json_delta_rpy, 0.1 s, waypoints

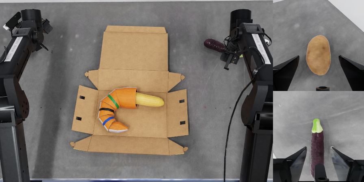R 575 -357 45, 40 -21 -89, -81 39 -45, 49. L 625 417 47, 55 44 -71, 75 -64 19, 86. Camera -15 -15 848, 46 2 -89, 2 -100 -1

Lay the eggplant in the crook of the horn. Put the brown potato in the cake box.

{"right": {"position": {"x": 8.2, "y": -1.3, "z": -16.9}, "rotation": {"roll": 0.5, "pitch": -0.4, "yaw": 1.0}, "grip": 0.57}, "left": {"position": {"x": 13.0, "y": 8.9, "z": -12.6}, "rotation": {"roll": -0.1, "pitch": 0.4, "yaw": -0.8}, "grip": 0.98}}
